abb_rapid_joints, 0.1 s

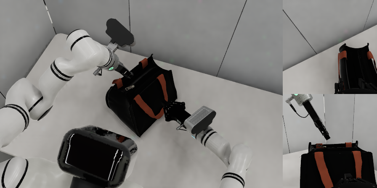R joints 24 124 -69 -49 -91 -65 75, 442 -34 126, 50 82 -28, 86 -52 0, 0. L joints -54 -110 86 91 157 103 -187, 476 128 213, 48 -9 -87, -43 -89 -14, 45. Camera -48 -120 1012, 48 17 -86, 33 -94 0
T_ROB_R: MoveAbsJ [23.6,123.6,-69.5,-49.1,-91.2,-64.6,74.5], vmax, fine, tool0;
T_ROB_R: g_MoveTo 0.0;
T_ROB_L: MoveAbsJ [-54.3,-109.7,86.3,91.3,156.5,102.6,-187.4], vmax, fine, tool0;
T_ROB_L: g_MoveTo 44.7;

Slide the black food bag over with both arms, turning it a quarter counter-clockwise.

T_ROB_R: MoveAbsJ [25.0,125.1,-70.0,-48.9,-91.9,-62.5,75.0], vmax, fine, tool0;
T_ROB_L: MoveAbsJ [-53.4,-110.8,87.4,86.6,157.7,97.4,-186.1], vmax, fine, tool0;
T_ROB_L: g_MoveTo 44.2;
